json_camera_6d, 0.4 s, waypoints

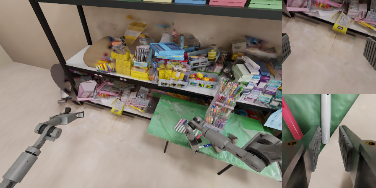R 376 381 941, 38 60 70, 20 68 -70, 22. L -435 129 908, 1 -7 100, 100 -3 -1, 81. Base. Camera 957, -1 -71 -71
{"right": {"position": [0.376, 0.381, 0.941], "rotation": [0.903, -0.407, -0.139, 0.201, 0.685, -0.701], "gripper": 0.022}, "left": {"position": [-0.435, 0.129, 0.908], "rotation": [-0.030, -0.997, -0.066, 0.999, -0.029, -0.013], "gripper": 0.081}, "base": [0.000, 0.000, 0.000]}

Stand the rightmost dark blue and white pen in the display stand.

{"right": {"position": [0.376, 0.380, 0.943], "rotation": [0.903, -0.407, -0.139, 0.202, 0.687, -0.698], "gripper": 0.010}, "left": {"position": [-0.435, 0.128, 0.908], "rotation": [-0.031, -0.997, -0.065, 0.999, -0.030, -0.013], "gripper": 0.081}, "base": [0.000, 0.000, 0.000]}
